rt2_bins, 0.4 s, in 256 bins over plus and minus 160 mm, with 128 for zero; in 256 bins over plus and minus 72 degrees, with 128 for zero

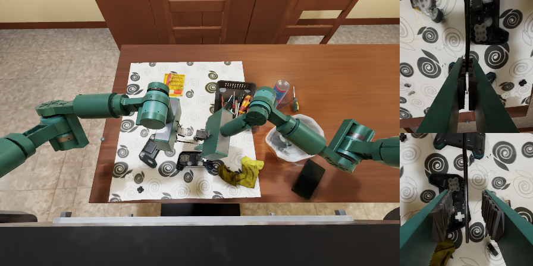R 316 4 127, 9 48 -87, 98 -18 0, 33. L 332 99 137, 0 0 -100, -99 17 0, 4. Base. Head 0 66. Camera 64 3 800, 40 0 -92, -1 -100 0

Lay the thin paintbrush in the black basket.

0 128 128 128 128 128 128 255 128 128 128 128 128 128 255 128 128 128 128 128
